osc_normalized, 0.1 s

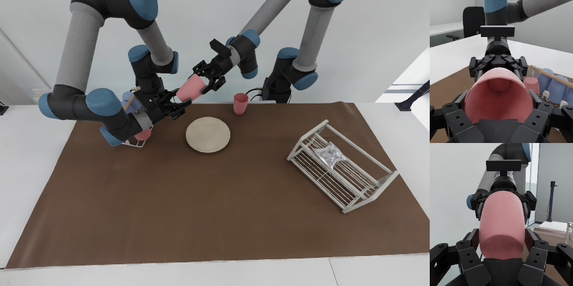R 423 -134 297, -62 79 4, 79 62 -1, 62. L 386 -84 316, 55 -76 -35, -81 -59 0, 75. Camera 985 -38 801, -57 3 -82, 3 100 2

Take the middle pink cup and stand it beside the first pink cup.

[0.036, -0.042, 0.001, 0.000, 0.000, 0.000, -0.84, 0.000, 0.000, 0.000, 0.000, 0.000, 0.000, 0.19]
